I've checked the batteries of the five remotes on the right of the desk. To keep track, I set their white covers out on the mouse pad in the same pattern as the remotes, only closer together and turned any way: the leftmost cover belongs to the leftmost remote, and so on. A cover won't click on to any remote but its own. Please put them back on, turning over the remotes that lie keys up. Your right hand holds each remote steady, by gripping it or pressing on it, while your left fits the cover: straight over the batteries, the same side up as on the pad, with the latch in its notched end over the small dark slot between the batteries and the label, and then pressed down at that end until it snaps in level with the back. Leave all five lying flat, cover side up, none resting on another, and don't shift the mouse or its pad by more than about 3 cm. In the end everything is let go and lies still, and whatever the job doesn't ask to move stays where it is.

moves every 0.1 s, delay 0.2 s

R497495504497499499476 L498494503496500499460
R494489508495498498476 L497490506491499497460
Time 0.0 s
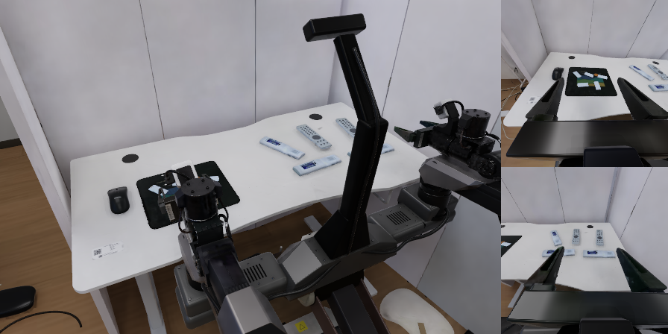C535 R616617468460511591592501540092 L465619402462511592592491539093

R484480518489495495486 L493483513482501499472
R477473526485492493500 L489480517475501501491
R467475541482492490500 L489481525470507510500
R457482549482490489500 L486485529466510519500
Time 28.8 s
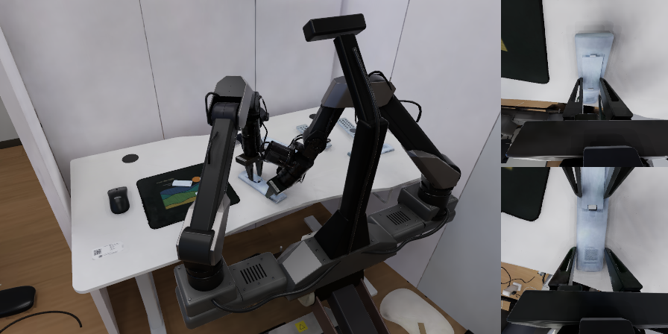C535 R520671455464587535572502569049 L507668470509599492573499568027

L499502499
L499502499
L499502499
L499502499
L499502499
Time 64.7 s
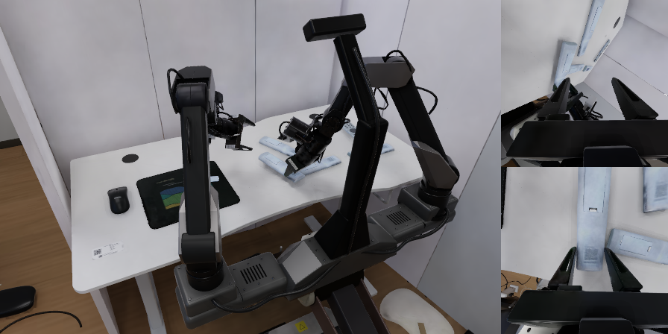C535 R539664479470587538577499563049 L503637491569544558502420560072

R537493566501510502490 L494491508509493489500
R537493566501510503490 L495499504505495494500
R535492564502510503490 L496501502502498497500
R533492563502509503490 L497501501
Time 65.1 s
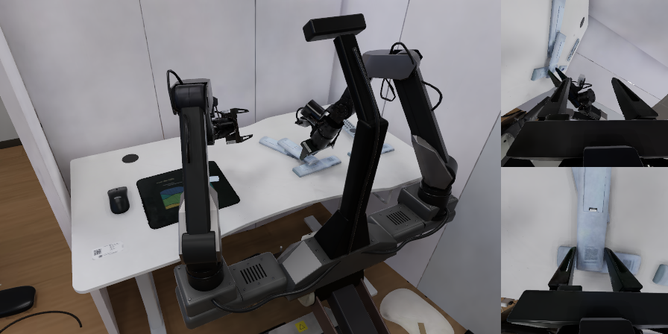C535 R555665502475588540584500555049 L502630495568522570481413546072

R528494553502507502490 L497501500
R525495546502507501490 L497500500
R516501531501505501490 L497499500
R510506523501503501490 L497499500
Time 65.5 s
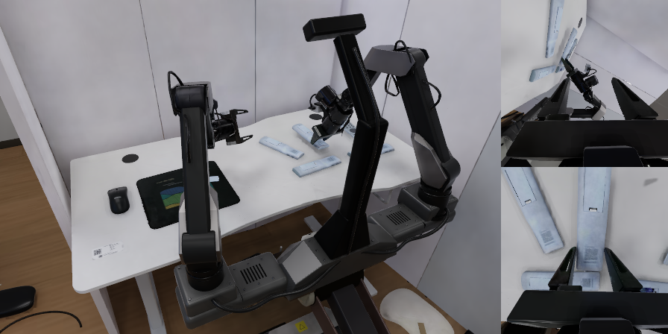C535 R567664524478587544589500545049 L502631495568521570480413546072

R504511513 L498499500
R500513508
R498512504
R498510502
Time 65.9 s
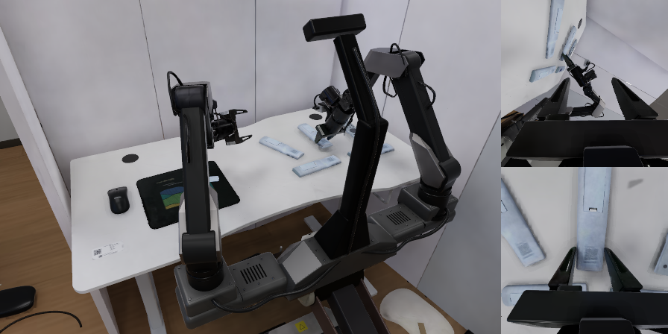C535 R569670529479587544590500543049 L501631495568521570480413546072

R499504502
hold
hold
hold
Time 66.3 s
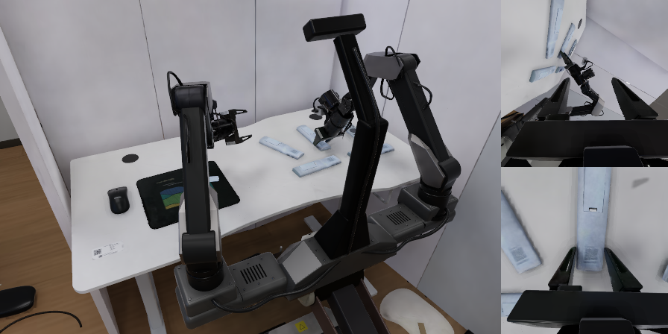C535 R569671529478586545590500543049 L501631495568521570480413546072

R500500500500500500520
R500500500500500500520
R500500500500500500514
R499497501
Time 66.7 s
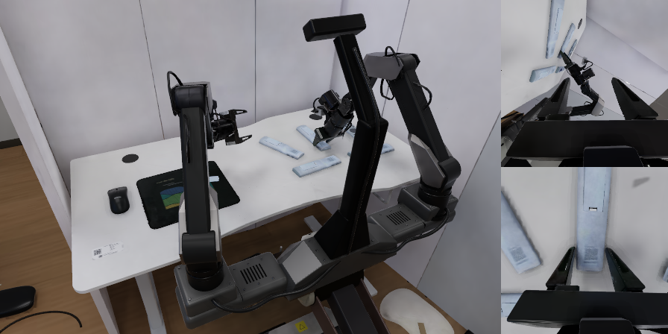C535 R569672529478587545590500544066 L501631495568521570480413546072

R499497501
R499498501
hold
R499491500
R500483500
R506472503501501501500
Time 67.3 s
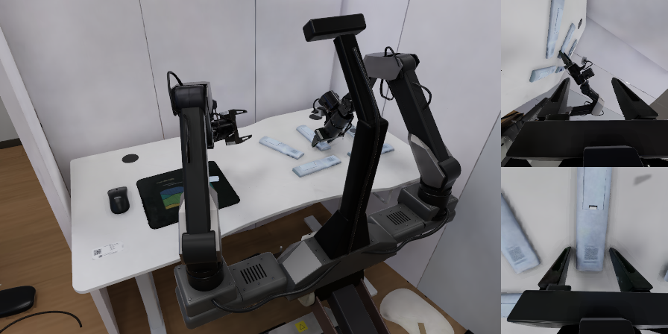C535 R569672529478587544590500544067 L501631495568521570480413546072

R512467506501502501500
R535478514501505501500
R553490521501507501500
R566499523500510500500
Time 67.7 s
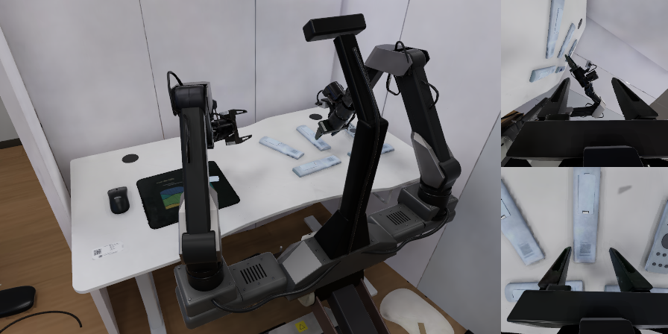C535 R577661533478586546591501541067 L501631495568521570480413546072

R566502521499510500500
R555501518500508500500
R546500516501507500500
R530500511500505500500
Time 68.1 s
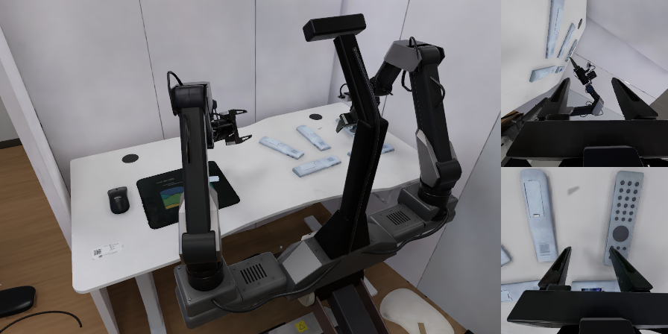C535 R600661540484587548595501531067 L501631495568521570480413546072

R521499508500504500500
R509500504
R503501501
hold
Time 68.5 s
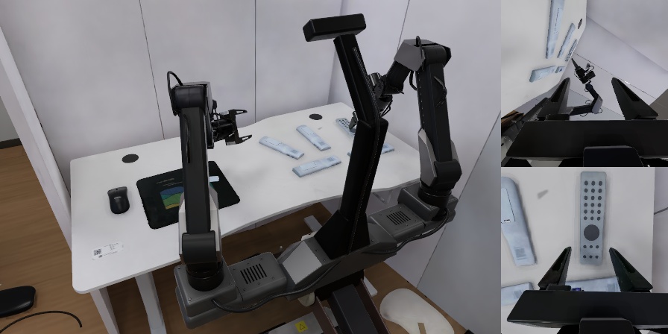C535 R608661543486586549596500526067 L501631495568521570480413546072

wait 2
R499508499
R498515499
R498521500
R498524499
